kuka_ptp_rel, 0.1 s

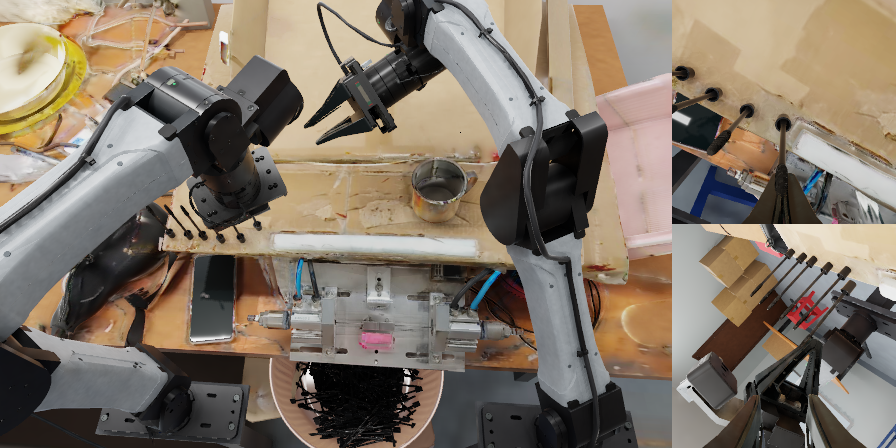R joints 26 138 142 -96 -67 41, 334 71 291, -42 82 -39, -47 -56 -68, 23. L joints -33 79 76 -78 -11 -62, 234 160 243, 23 8 -97, 50 -87 5, 3. Camera -81 -4 778, 48 7 -87, 7 -100 -4

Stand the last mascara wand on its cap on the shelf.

R: PTP_REL {A1 -0.01, A2 -0.06, A3 -0.05, A4 0.00, A5 -0.01, A6 0.01}
R: GRIP(24.2)
L: PTP_REL {A1 0.07, A2 0.01, A3 0.07, A4 -0.05, A5 0.09, A6 0.09}
L: GRIP(0.0)
